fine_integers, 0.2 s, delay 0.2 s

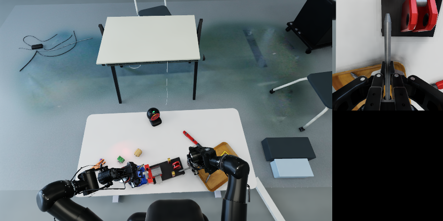R 343 -152 83, -1 0 -100, 96 29 -1, 10. L 290 159 163, 19 -45 -87, -96 -25 -8, 38. Camera 79 -10 1292, 49 1 -87, -1 -100 -2
34293,-15184,8348,-18610,-25174,102,1006,29021,15876,16264,22151,-17487,6456,3849

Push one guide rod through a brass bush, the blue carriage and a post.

33853,-13677,8115,-18594,-24937,346,0,32179,4900,13778,18713,-15278,10063,0
